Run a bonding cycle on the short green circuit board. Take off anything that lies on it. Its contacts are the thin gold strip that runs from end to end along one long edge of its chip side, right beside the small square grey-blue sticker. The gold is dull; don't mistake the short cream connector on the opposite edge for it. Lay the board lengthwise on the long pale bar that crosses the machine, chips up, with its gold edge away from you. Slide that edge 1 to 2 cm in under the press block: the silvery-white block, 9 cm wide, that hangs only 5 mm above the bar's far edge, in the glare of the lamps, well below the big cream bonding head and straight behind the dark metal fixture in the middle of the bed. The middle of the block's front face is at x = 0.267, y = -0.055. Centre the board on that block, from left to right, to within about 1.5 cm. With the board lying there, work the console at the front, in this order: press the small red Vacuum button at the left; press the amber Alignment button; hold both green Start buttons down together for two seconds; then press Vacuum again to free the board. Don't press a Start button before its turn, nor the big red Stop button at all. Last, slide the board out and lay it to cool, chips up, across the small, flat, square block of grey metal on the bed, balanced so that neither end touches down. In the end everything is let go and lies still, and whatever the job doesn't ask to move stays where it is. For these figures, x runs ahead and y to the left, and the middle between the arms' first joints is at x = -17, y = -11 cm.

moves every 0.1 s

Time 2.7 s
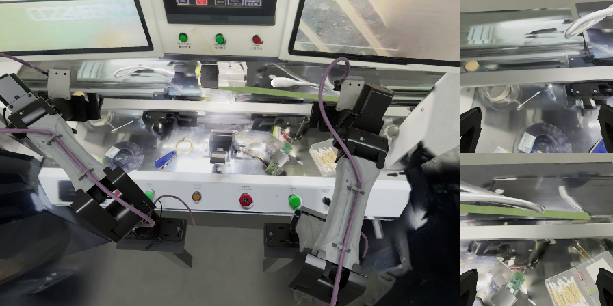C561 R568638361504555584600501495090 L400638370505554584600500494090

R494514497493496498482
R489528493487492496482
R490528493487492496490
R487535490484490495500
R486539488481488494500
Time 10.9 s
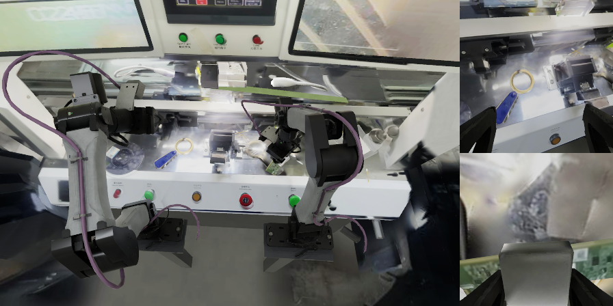C561 R545711361500600500570500572046 L447647358538573557593472475066

R499503497 L538515486488501498500
R499502497 L526512489490498498500
R499495497 L523512491491497499500
R499488496 L526512491491497500500
R499481496 L536513490490500501500
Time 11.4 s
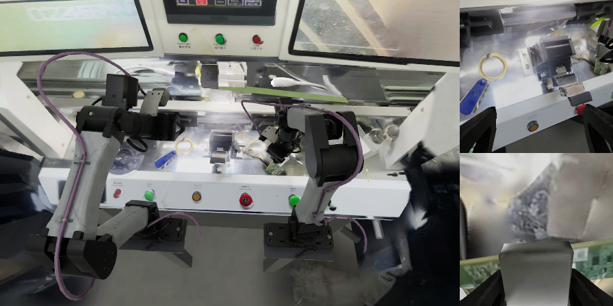C561 R545711361500600499570501571046 L462652353542579545590468472066

R499480496 L525509494493498501500
R506475496501503500490 L523510497494496501500
R511471497502506500490 L526510498495496502500
R517468496503508500490 L536511494494499502500
R515472499503507500490 L526509498495497502500
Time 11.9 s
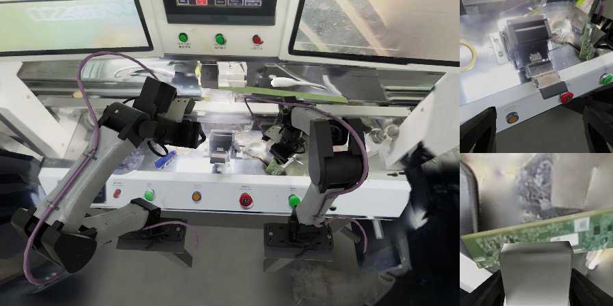C561 R548706357500600498573502568046 L476656347543584534589467469066

R520477496502509500490 L525509500496496503500
R525481492502511500490 L528508501498497503500
R532482489502514500490 L537509499498499504500
R525484490502511500490 L528504502
R524487486501511500490 L528503505500498502500
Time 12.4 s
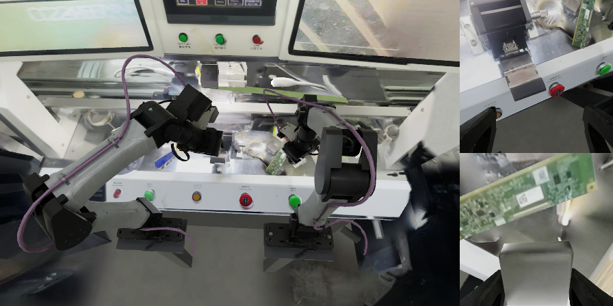C561 R557701355500600500583500556046 L488661344538589526590470469066

R525489484500511500490 L531504506500499503500
R531488482500513500490 L539508504499501504500
R524488486500510500490 L530506504500500503500
R523488486501509500490 L528508506500500504500
R525489485500510500490 L530508507500501505500
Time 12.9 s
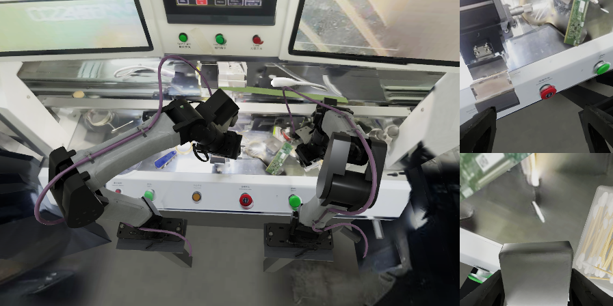C561 R567699350499600499591501541046 L500666344534592521591474467066

R531488482500512500490 L539513507499504507500
R523489486501508500490 L528512506499503506500
R522488486501507499490 L525514508499503507500
R524487485501508499490 L526514509499504508500
R530487482501511500490 L533519510497506510500
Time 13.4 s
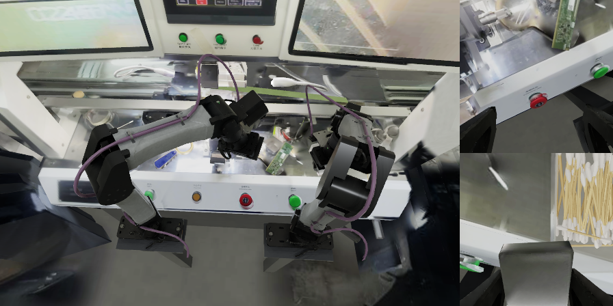C561 R578697344499600499597501525046 L514672346528595516590480462066

R523488486500508500490 L522518505497505510500
R511489493 L517521506497507512500
R503489500 L517521506496508513500
R502489502502498498490 L525525510495511514500
R502489503503498498490 L515523505496509512500
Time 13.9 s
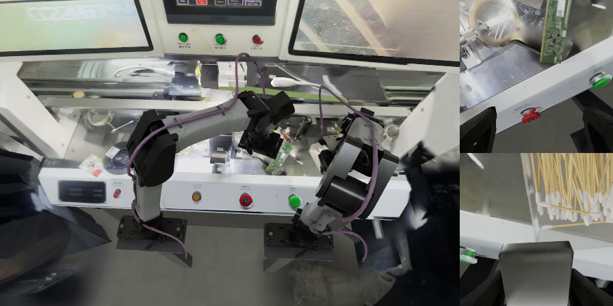C561 R582697340498600497598502519046 L527681350518598509589487456066

R503489503503498498490 L511525503495509514500
R503489503503498498490 L513523503495510514500
R502489503503498498490 L521526507494511514500
R502489503503498498490 L511524502495509513500
R502489503503498498490 L502525498495507513500
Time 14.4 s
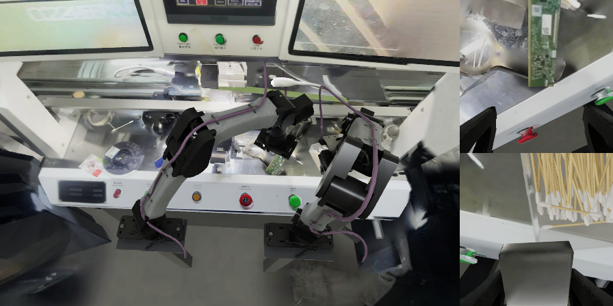C561 R582697340498600497598502519046 L537690354509600503585494448066

R502489503503498498490 L498520497496506511500
R502489503503498498490 L503518500497505509500
R502490503502498499490 L502519500497505509500
R502493502 L499519498497504508500
R501497501 L497517497498503507500
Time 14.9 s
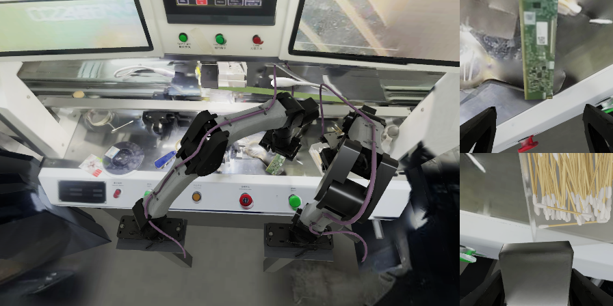C561 R582695341499600500598501520046 L540696356505600501584496446066

L496515497498503506500
L497514498499502506500
L499514498499502505500
L499514498499502505500
L499514499499502505500
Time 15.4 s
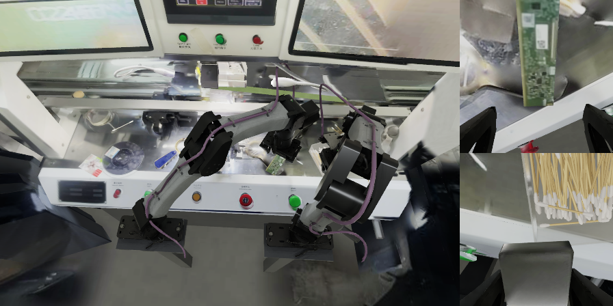C561 R582695341499600499598501520046 L541699356503600500584497445066

L499511499499502504500
L497509498499502504500
L495507497499502505500
L495507497499502504500
L495507497499502504500
